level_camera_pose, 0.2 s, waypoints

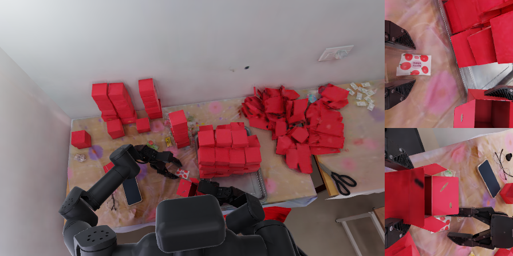R 4 1159 219, -59 79 17, 28 0 96, 74. L -93 1224 339, 63 76 -17, -25 0 -97, 55. Camera 1245, -2 90 43, 100 2 0
R501790305441579517528500596074 L477806335563576483475500403055

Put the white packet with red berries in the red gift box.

R501790305441579517528501596033 L477806335563576484475500403015
